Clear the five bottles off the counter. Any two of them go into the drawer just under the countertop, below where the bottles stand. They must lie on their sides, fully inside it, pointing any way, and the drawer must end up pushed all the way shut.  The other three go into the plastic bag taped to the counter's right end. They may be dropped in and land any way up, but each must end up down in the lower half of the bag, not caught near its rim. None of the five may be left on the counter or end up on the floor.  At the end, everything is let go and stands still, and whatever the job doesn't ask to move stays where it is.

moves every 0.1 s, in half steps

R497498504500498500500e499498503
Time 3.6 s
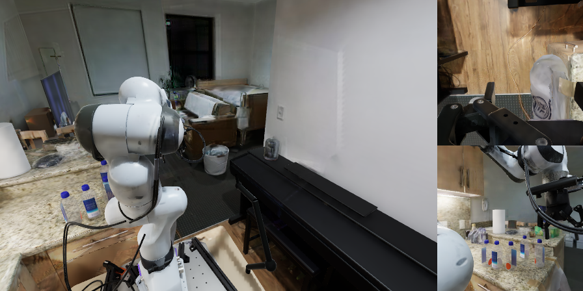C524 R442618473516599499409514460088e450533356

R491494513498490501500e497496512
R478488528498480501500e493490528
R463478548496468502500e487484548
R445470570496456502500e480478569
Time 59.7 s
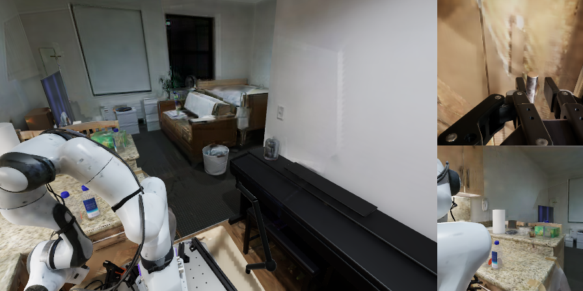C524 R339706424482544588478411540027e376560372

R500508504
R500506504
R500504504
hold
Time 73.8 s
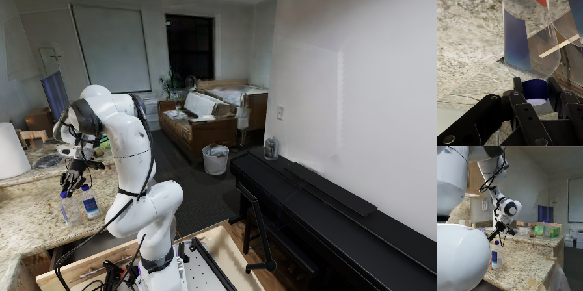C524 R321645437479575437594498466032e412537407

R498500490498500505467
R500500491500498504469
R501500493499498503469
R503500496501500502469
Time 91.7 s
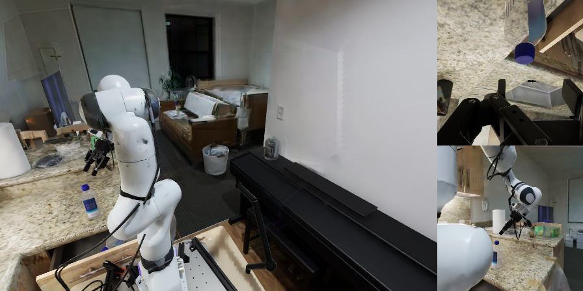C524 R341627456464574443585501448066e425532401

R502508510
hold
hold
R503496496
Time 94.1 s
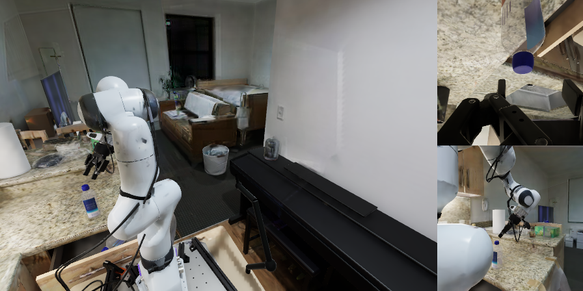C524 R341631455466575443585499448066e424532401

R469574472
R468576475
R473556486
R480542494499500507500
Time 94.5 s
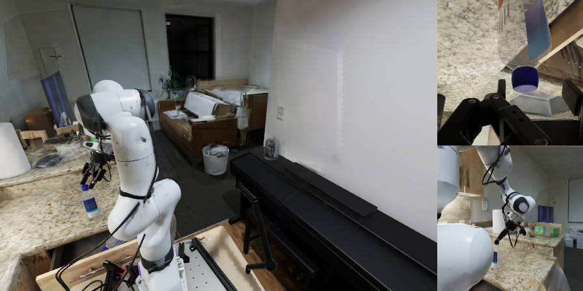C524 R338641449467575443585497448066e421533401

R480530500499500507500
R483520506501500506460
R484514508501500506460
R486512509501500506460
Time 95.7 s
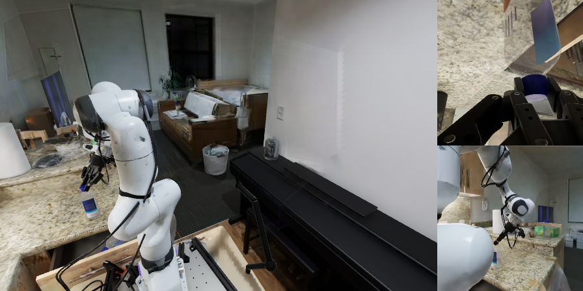C524 R336643448465574443585500448031e420533402

R501508506
R502508508
R502468508
R502428508
R503430505
R507436501
R514454496
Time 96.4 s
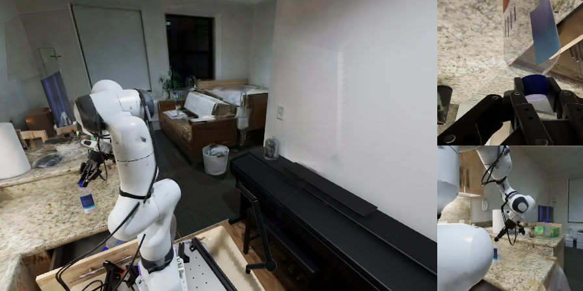C524 R334638450463574444585504448031e421533401

R519468493497500493490
R519474493497500493490
R519476493497500493490
R515476495497500495490
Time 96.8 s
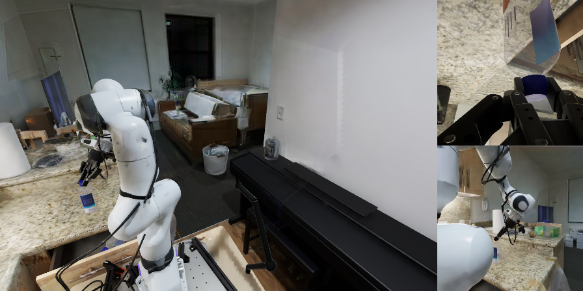C524 R335636449464574443585501448031e422532401

R510480498
R506488499
hold
hold
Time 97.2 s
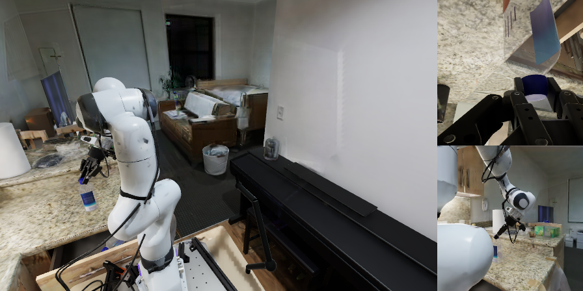C524 R336634449465574443585500448031e424532400

R497506499
R497506499
R497506499
R497506499
R497506499
R497506499
R497504499
hold
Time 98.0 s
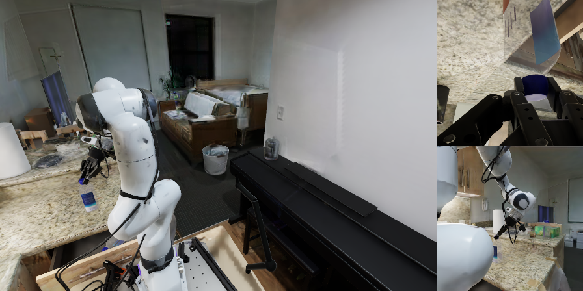C524 R336634449465574443585500448031e423532400

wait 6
R494502483501496497490e500498496
R482506433506490489490e508494479
R471514363513480476490e519488456
R471520297525470464490e538482431
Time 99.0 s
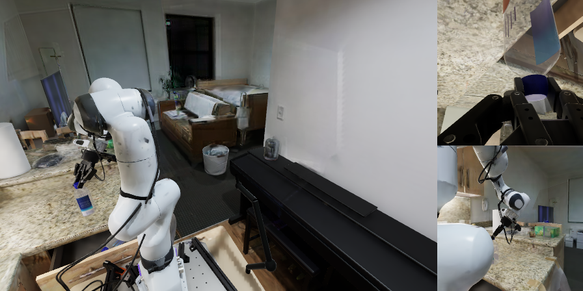C524 R334635443471576442588497452031e423532399

R483522252539464460490e562478411
R503518242552464465490e583478404
R526512269557468475490e599480409
R541508319556474487490e602486425
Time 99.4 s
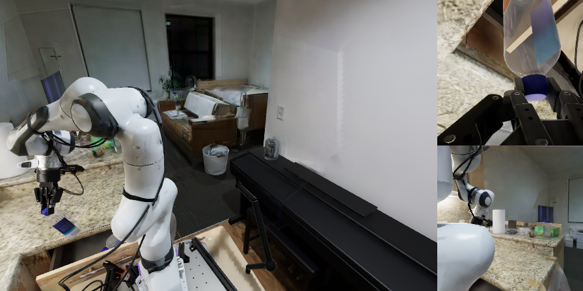C524 R329639400501591459595486472031e429529386

R546506386543484497490e588492448
R539504451527494501490e565496469
R529502495514502502490
R519504517508506503490
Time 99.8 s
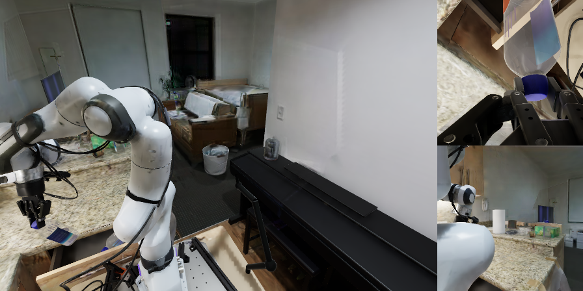C524 R333639387505596471597488477031e436528381

R511504519505506502490
R510504517504504503490
R509502515
R510500511
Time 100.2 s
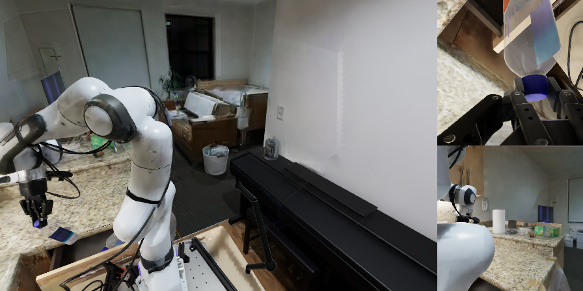C524 R333640389504596472596489476031e437528381

R507498506
R505498502
hold
hold
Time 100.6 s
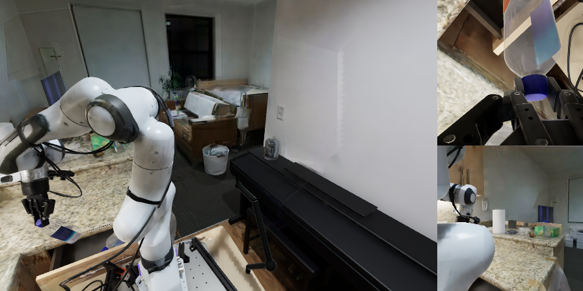C524 R334640390503596473596490475031e439528381

hold
hold
hold
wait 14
R498522496504500498490
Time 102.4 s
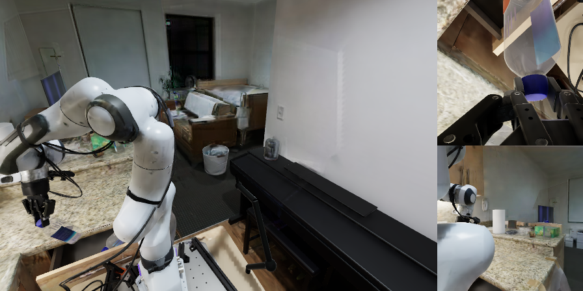C524 R334640390503596473596490475031e438528381

R499546494507500497490
R503568492512500492490
R507582488514500491490
R512588488514500491490
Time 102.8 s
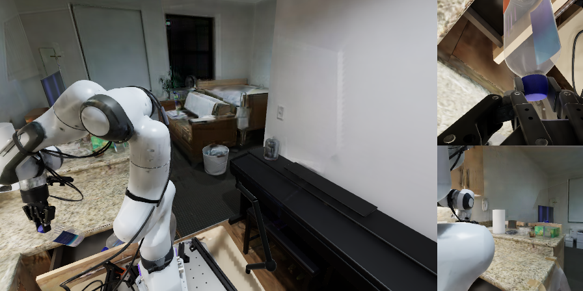C524 R334648390506597478596489474031e434528381

R510588489514500493490
R510586493516500492490
R509584496516500492490
R506582499517502490490
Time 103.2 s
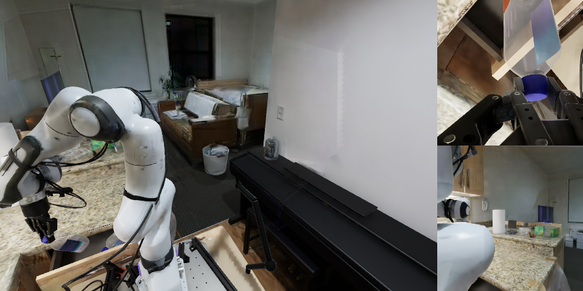C524 R334661389509599486596487474031e426529382

R505584502517502490490
R503584505519502489490
R501584506520500491490
R497584508524500489490
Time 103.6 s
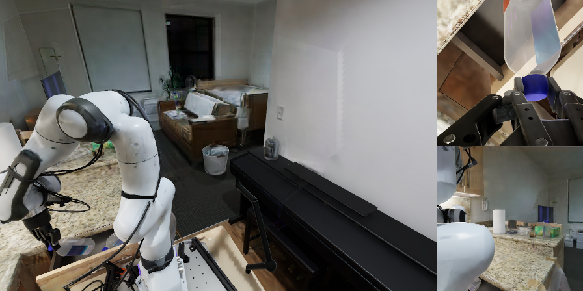C524 R335673390514599496595485472031e416532384

R494582510526500485490
R490580511530502484490
R484580514534502482490
R483580519537502480490
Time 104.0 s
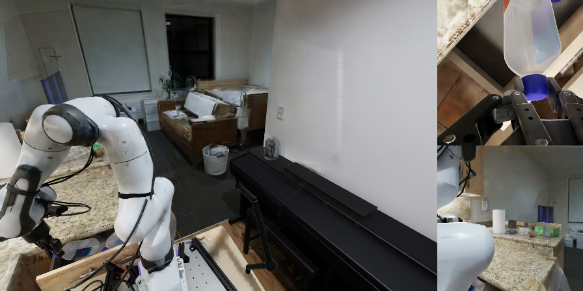C524 R334684392521597511594483470031e404536385

R483580526539502479490
R484572532540504477490
R483562534536504478490
R483550534533504480490
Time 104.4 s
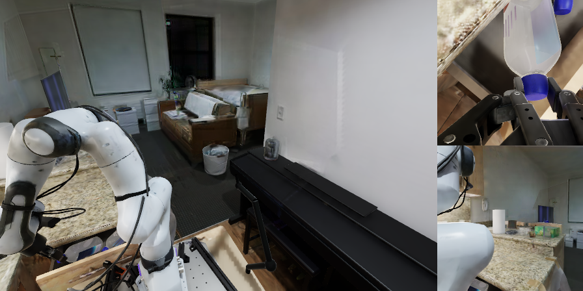C524 R333694395530591528592480466031e391544384

R487532528524502486490
R490526525521502488490
R495520522519502489490
R497518521517502490490
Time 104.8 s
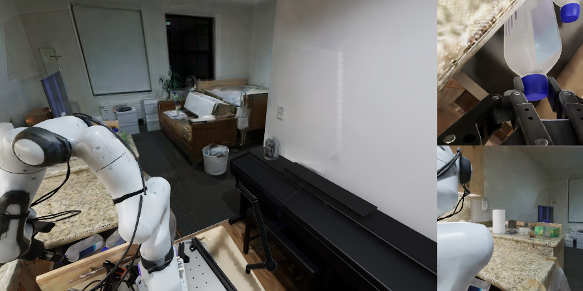C524 R331699398534587536591479464031e384550383

R498518519517502490490
R498516519515502491490
R498516519515502491490
R498516519515500491490
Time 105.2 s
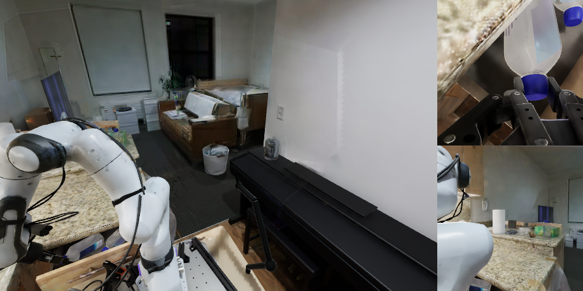C524 R330701399537583541590478463031e381553381

R499512516513500494490
R501508513511500495514
R502502510507502497511
R504498509505502496511
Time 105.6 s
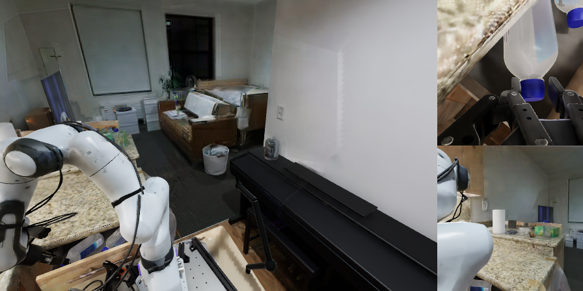C524 R329703400538582544590479462039e379556380

R504496509505502496505
R506494508
R505494506
R505496502
